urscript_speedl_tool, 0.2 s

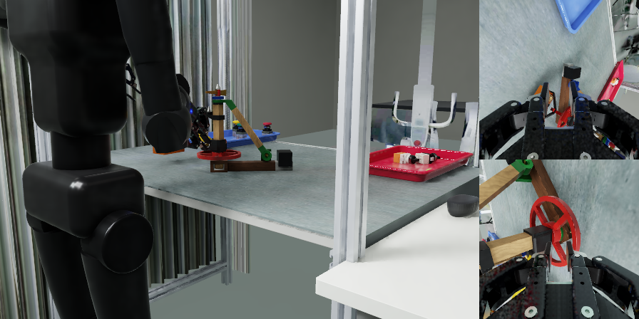R -99 200 1284, 39 70 61, -40 72 -57, 21. L -355 77 1584, 73 66 15, 65 -75 12, 28. Camera 289, 0 19 98, 100 1 0

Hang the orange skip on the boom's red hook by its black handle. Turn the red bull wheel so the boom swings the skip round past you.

speedl(in_tool([0.080, -0.056, 0.031, 0.07, -0.51, -0.45]), a=5) # right
rq_move(220) # right
speedl(in_tool([0.000, 0.000, 0.000, 0.00, 0.00, 0.00]), a=5) # left
rq_move(174) # left
